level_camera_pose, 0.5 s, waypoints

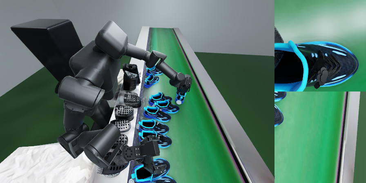R 138 573 66, 80 59 13, 13 4 -99, 108. L 447 729 614, 15 93 33, 91 0 -42, 14. Camera 782, 0 75 66, 100 0 0
R535643266580559513513504401108 L612682403515593533591500458014

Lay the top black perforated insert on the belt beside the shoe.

L612682403515593533591500458034
